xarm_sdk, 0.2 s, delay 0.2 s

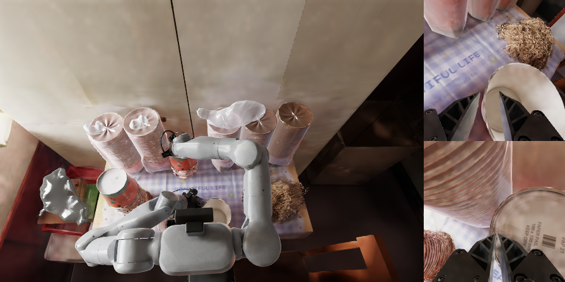R 493 144 250, 37 37 -85, 49 -86 -16, 1. L 240 -12 166, 26 -61 -75, -70 -65 29, 25. Camera -92 -45 1283, 53 -2 -85, -6 -100 -1
right.set_servo_cartesian([493.3, 144.3, 249.7, -169.6, -29.7, 24.3])
right.set_gripper_position(13)
left.set_servo_cartesian([240.0, -11.8, 166.1, 159.2, -36.2, -34.4])
left.set_gripper_position(261)

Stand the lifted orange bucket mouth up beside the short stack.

right.set_servo_cartesian([492.8, 144.0, 256.8, -169.6, -29.5, 24.4])
right.set_gripper_position(0)
left.set_servo_cartesian([239.6, -11.6, 166.0, 158.7, -36.2, -33.8])
left.set_gripper_position(264)
